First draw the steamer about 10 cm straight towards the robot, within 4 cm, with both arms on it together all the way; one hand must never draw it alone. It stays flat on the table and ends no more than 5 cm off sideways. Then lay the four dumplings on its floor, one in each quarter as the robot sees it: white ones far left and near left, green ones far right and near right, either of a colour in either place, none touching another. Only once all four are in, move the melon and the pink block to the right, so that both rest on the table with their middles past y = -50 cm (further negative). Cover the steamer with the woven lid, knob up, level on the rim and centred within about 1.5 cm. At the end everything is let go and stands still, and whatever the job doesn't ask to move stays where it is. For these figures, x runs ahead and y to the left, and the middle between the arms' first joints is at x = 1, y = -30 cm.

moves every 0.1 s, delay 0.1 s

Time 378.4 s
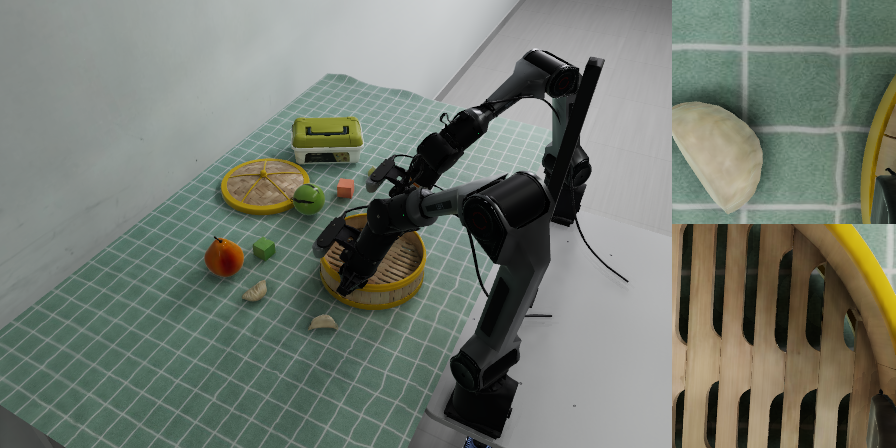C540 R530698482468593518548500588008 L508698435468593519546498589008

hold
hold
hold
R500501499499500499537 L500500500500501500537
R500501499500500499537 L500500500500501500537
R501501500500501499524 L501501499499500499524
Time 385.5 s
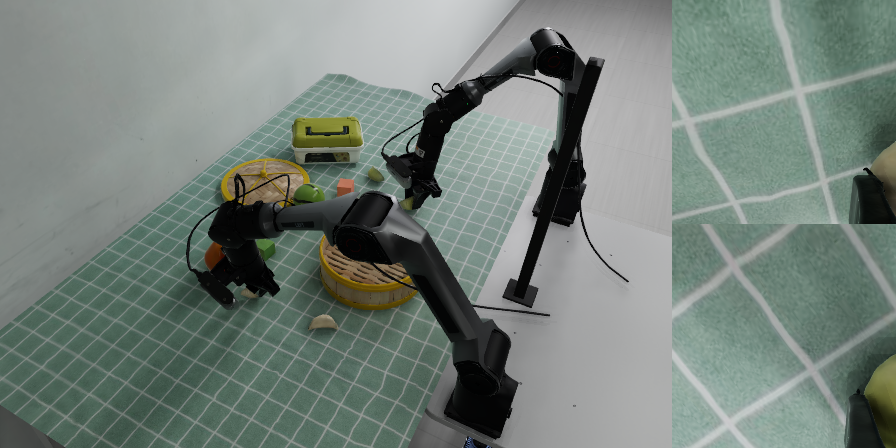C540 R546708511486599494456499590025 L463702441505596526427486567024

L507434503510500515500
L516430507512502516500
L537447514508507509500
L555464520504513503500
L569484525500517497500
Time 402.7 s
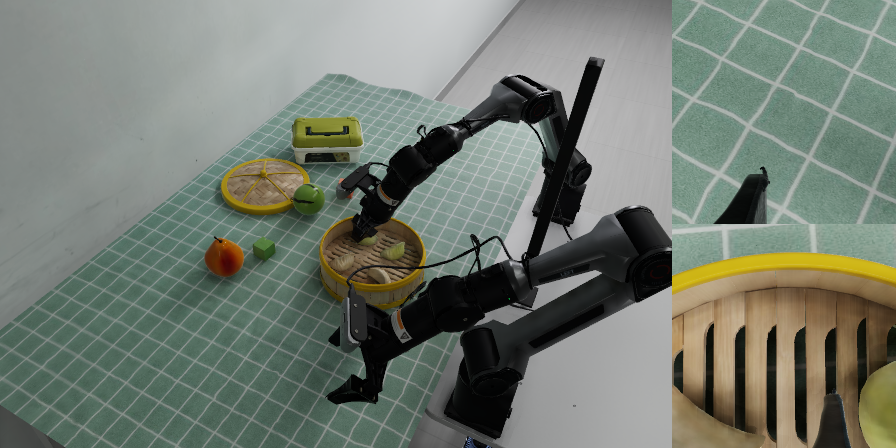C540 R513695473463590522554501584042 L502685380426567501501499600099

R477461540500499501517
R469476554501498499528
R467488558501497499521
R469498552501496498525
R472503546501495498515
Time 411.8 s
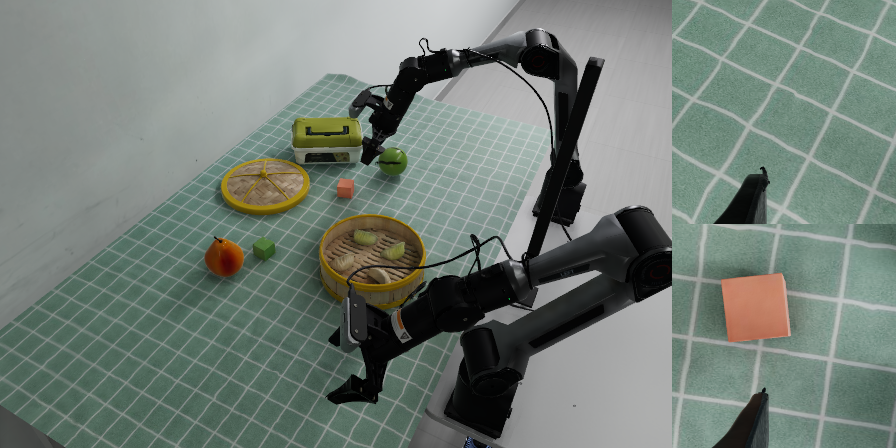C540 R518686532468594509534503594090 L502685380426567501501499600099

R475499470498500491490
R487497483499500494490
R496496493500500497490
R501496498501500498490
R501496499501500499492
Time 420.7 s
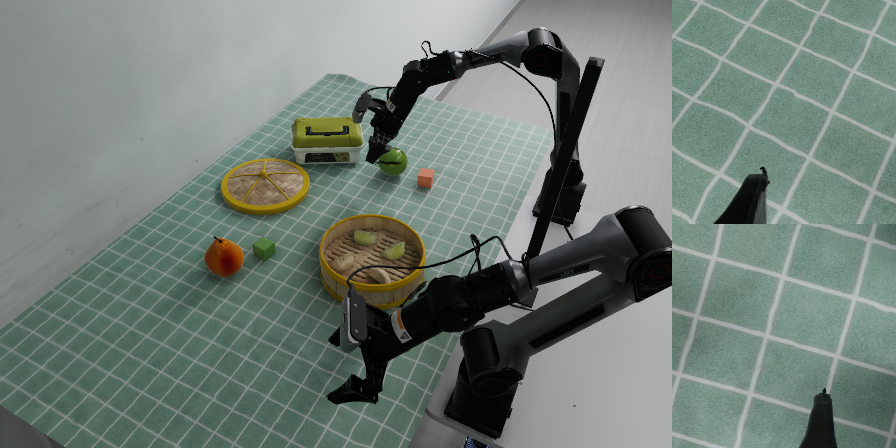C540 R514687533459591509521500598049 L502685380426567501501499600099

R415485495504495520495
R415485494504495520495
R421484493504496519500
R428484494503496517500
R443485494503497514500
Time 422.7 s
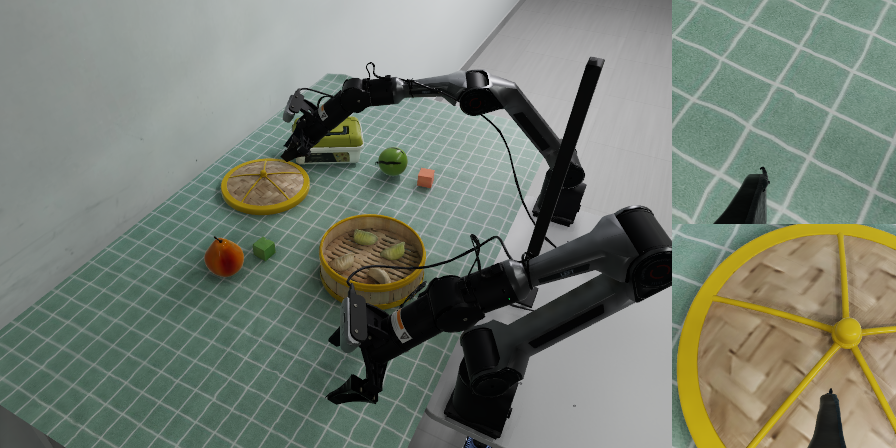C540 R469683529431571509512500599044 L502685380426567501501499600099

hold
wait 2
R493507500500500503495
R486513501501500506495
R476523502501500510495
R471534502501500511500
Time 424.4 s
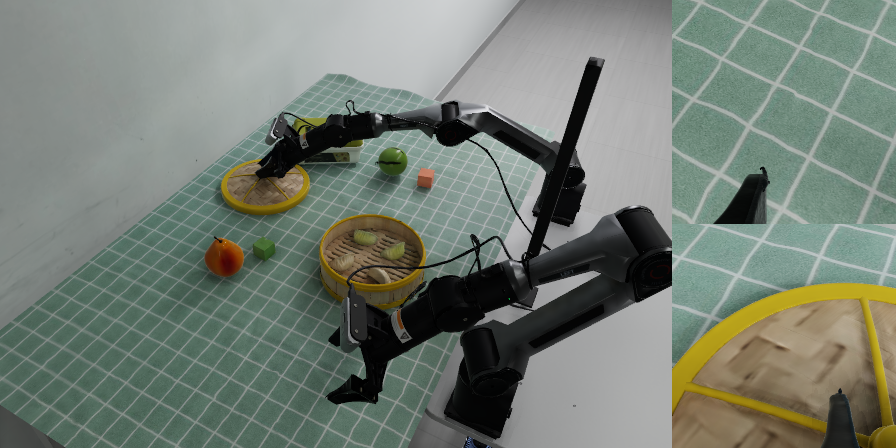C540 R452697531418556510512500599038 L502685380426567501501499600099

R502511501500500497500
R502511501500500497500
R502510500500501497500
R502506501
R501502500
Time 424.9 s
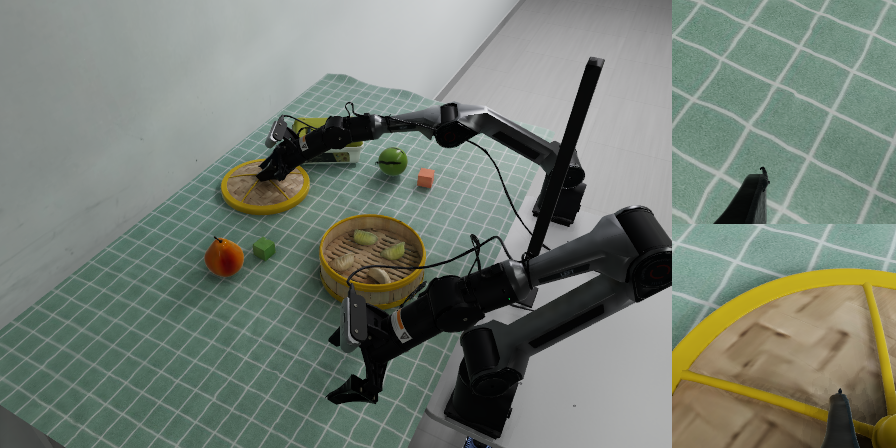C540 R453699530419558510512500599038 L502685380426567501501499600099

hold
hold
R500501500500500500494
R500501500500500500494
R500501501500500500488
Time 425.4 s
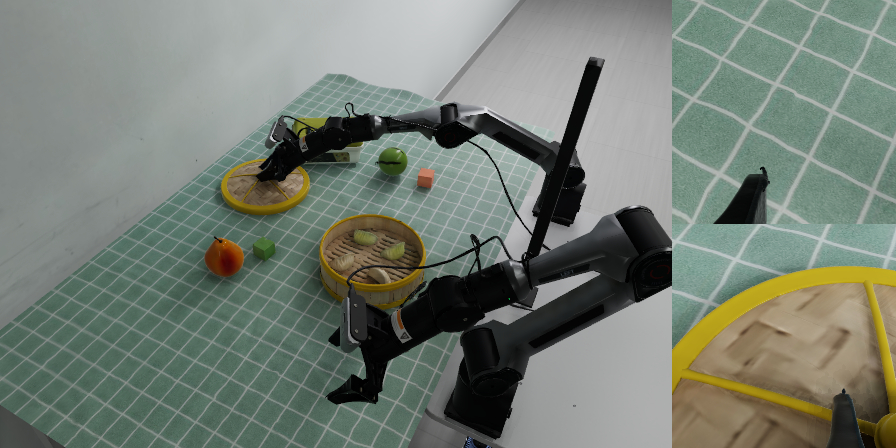C540 R453699530419558510512500599034 L502685380426567501501499600099

R500501502500500500488
R500501502500500500488
R500501501500500500488
R501501500499500499490
R500501500500500500490
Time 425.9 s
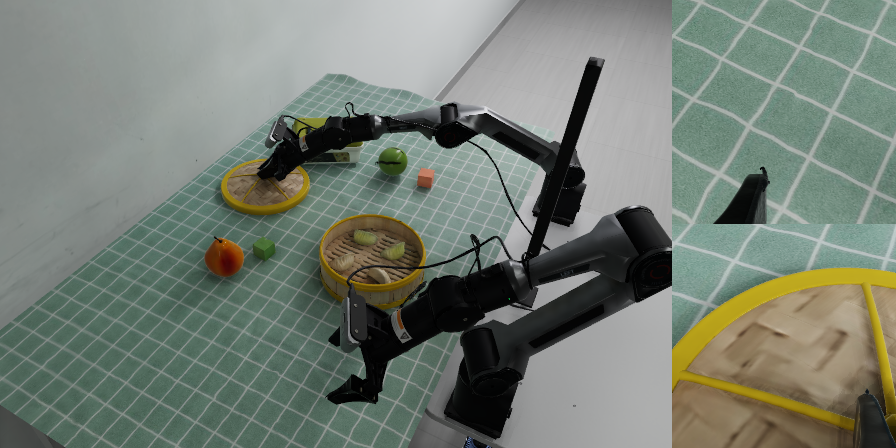C540 R453699530419558510513500599018 L502685380426567501501499600099

R500501500500500500494
R500501500500500500494
R500501500500500500494
R500501500500500500504
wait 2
R503495498
R505489495
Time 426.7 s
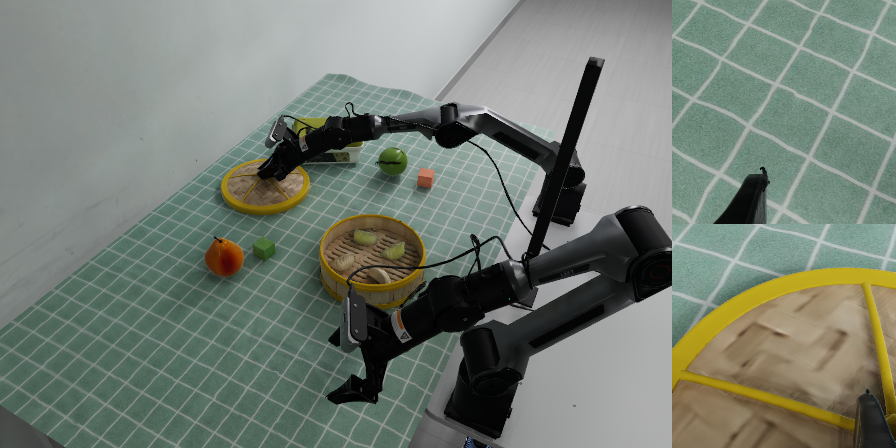C540 R453699530419558510513500599018 L502685380426567501501499600099

R509479491500499500500
R511467486500498500500
R515452480500497502500
R518438475500496503500
R526434467500495504500
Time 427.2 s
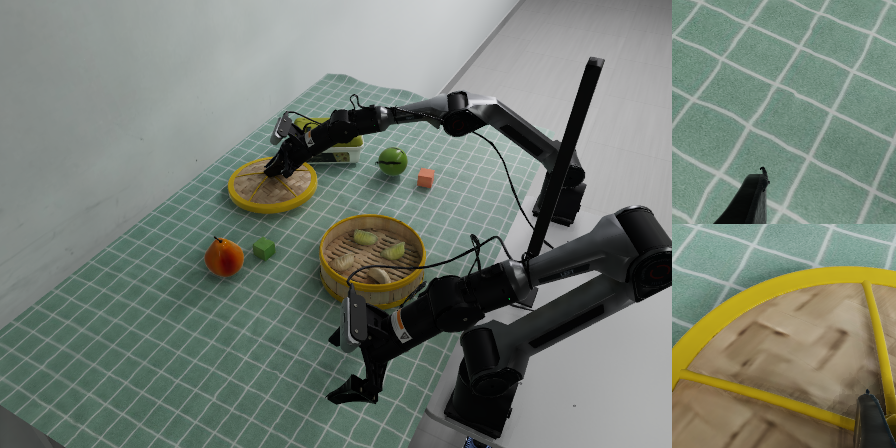C540 R458694527421561509511500599018 L502685380426567501501499600099

R532436461500494504500
R539451454500492505500
R541462449500491507500
R543473447499490508500
R543480446499490508500
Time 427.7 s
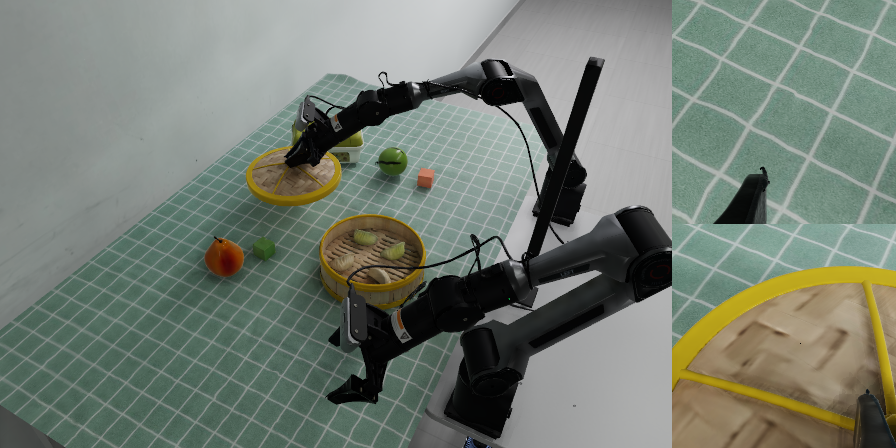C540 R476677508421561500499500600018 L502685380426567501501499600099

R543482447499490508500
R543483447499489508500
R544482447499488509500
R544483446498488509500
R544483446498487509500
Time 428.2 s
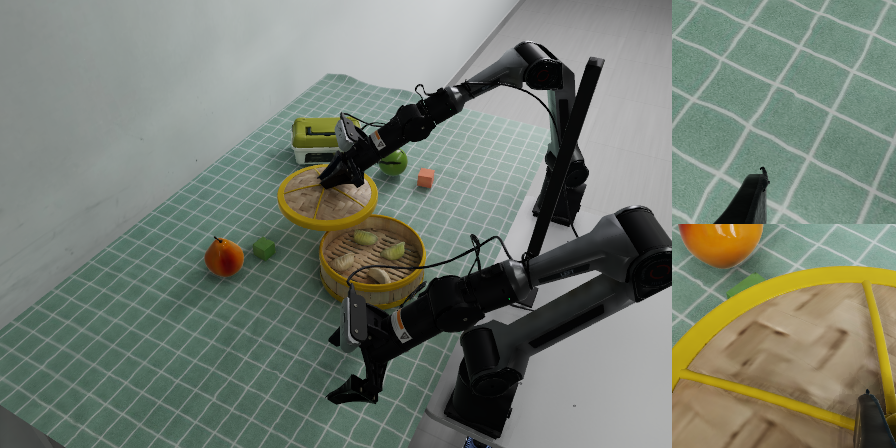C540 R494677489420558488485500599018 L502685380426567501501499600099

R544484446498487508500
R543484449498487508500
R541485452497488507500
R535489459497489507500
R530492464497490507500
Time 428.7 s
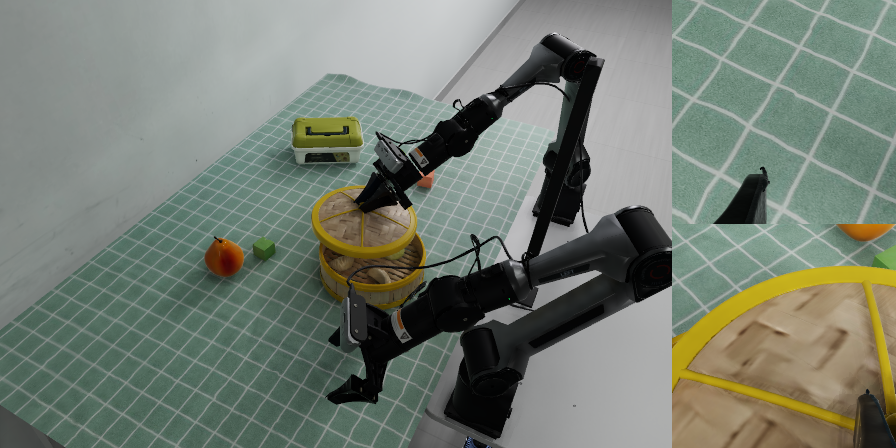C540 R514676468421555472466500594018 L502685380426567501501499600099

R520501474497493506500
R512507482497495505500
R505508490498498505500
R501509494498499504500
R497505495499499503500
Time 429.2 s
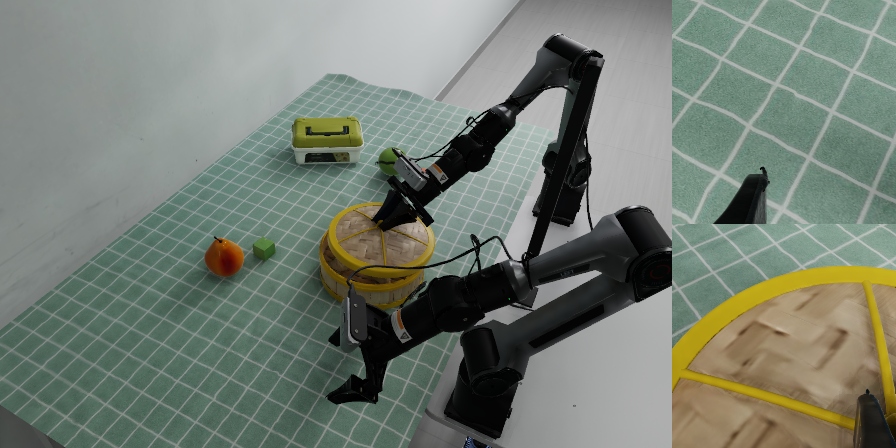C540 R521681460422552465459500591018 L502685380426567501501499600099

R493500495498500503500
R491496494498500503500
R490495494499500502500
R491497494500500498500
R492499494502500496500
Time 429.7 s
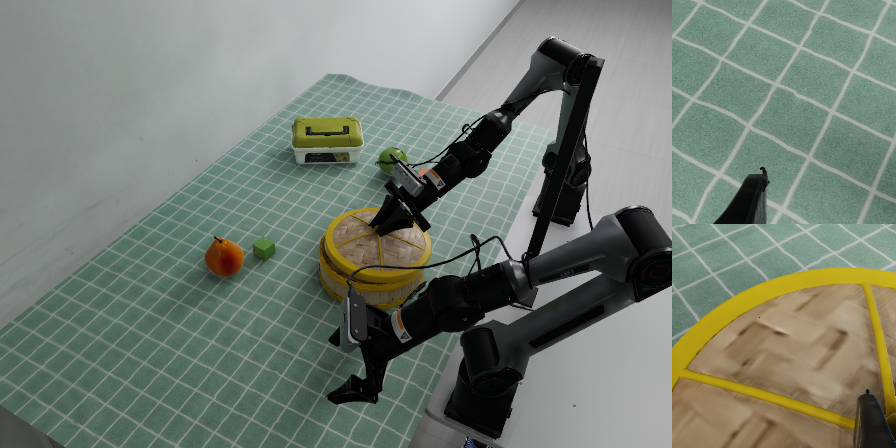C540 R519682458422551464459500591018 L502685380426567501501499600099

R494500495503500494500
R496501496503499494500
R498501497501499496500
R499500498
hold
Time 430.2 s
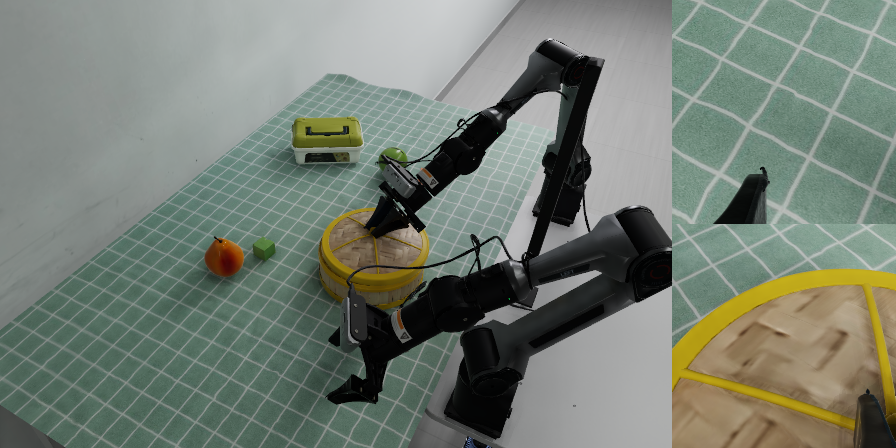C540 R517682457425557465458500591018 L502685380426567501501499600099

hold
hold
hold
R499500500500500500524
R499500500500501500524
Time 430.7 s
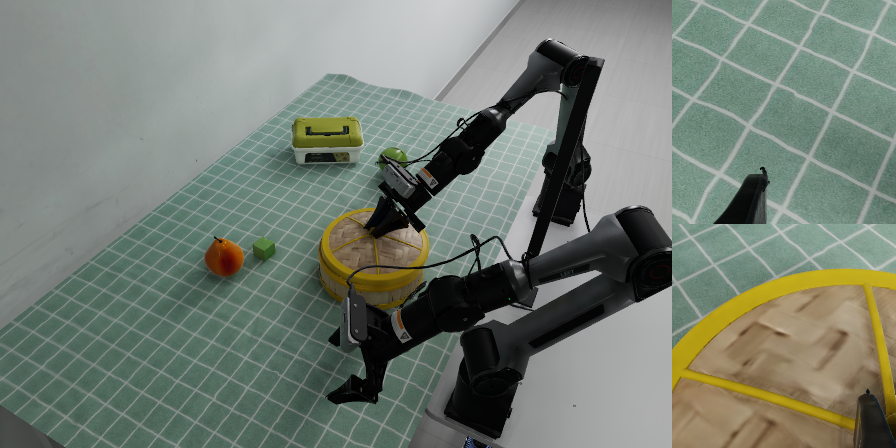C540 R517682457426557465458501591022 L502685380426567501501499600099

R500499500500500501514
hold
hold
hold
hold
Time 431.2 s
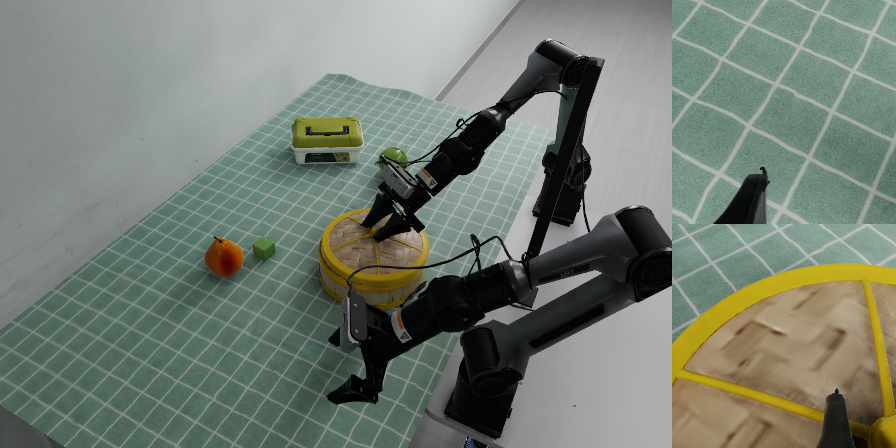C540 R517683457426558466458500591040 L502685380426567501501499600099

R505489502
R510478505
R527467512500500500523
R541461519501500499523
R552466524501500498537
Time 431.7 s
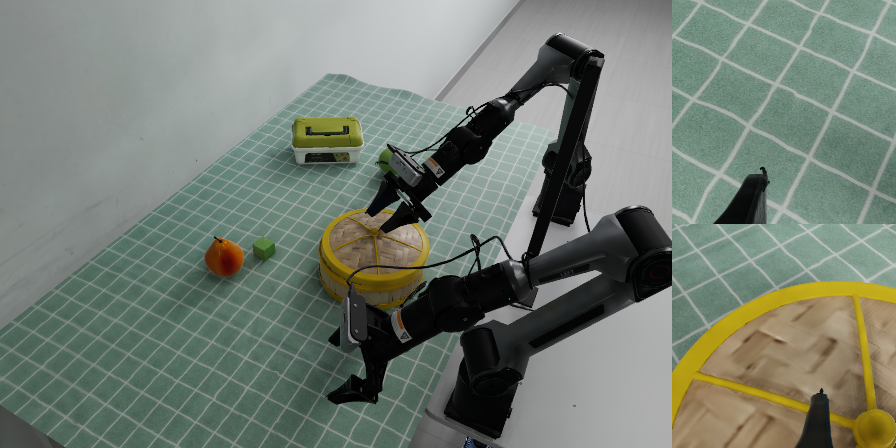C540 R523673460425556465458500591062 L502685380426567501501499600099

R556472526501501498526
R548481522501501498526
R540486518501501498514
R524493511501500499507
R513499506
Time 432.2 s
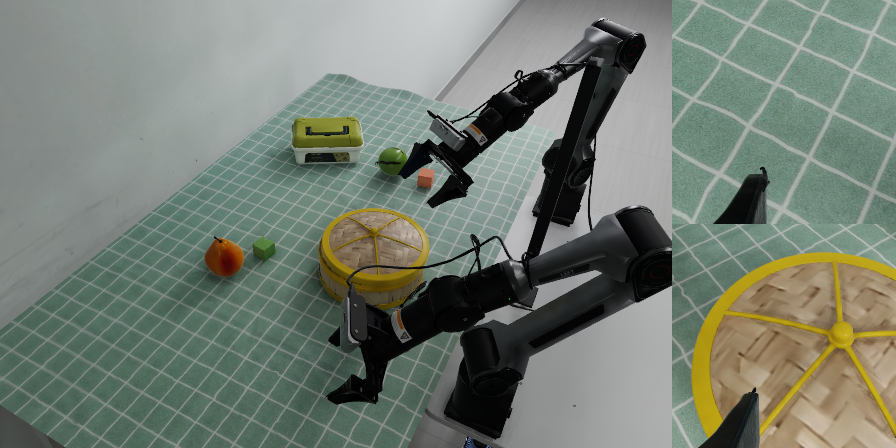C540 R540662468425556466459500591100 L502685380426567501501499600099

R506502502
R504502501
R503502501
R503502501
R503501501
R502501500
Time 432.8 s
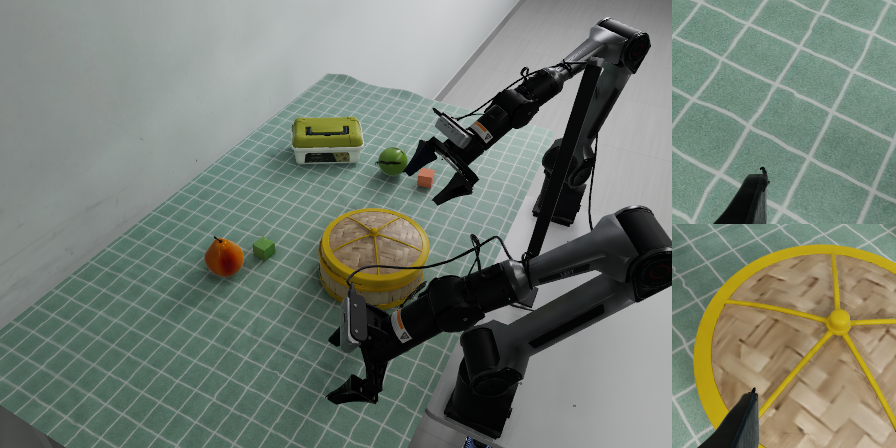C540 R542663469425557466458500591100 L502685380426567501501499600099

hold
hold
hold
hold
hold
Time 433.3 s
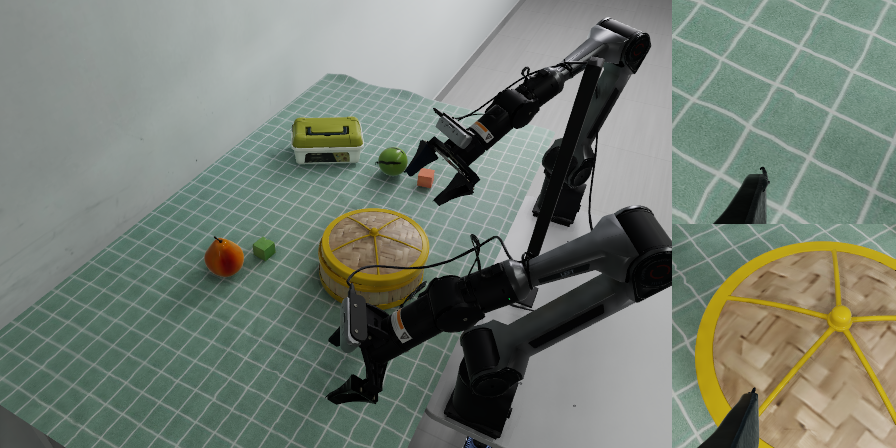C540 R542663469425557466458500591100 L502685380426567501501499600099

hold
hold
hold
hold
hold
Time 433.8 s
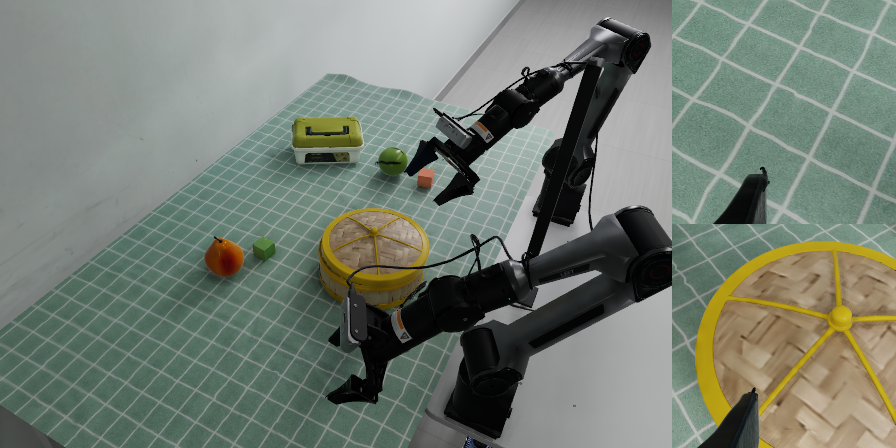C540 R542663469425557466458500591100 L502685380426567501501499600099

hold
hold
hold
hold
hold
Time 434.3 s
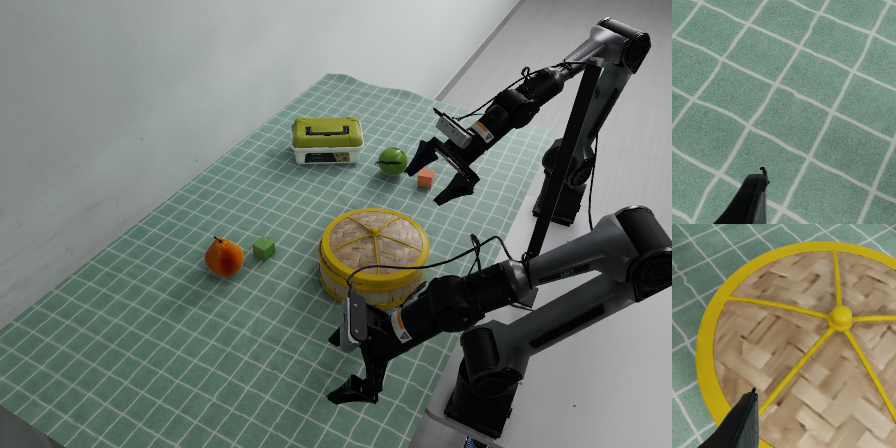C540 R542663469425557466458500591100 L502685380426567501501499600099

done
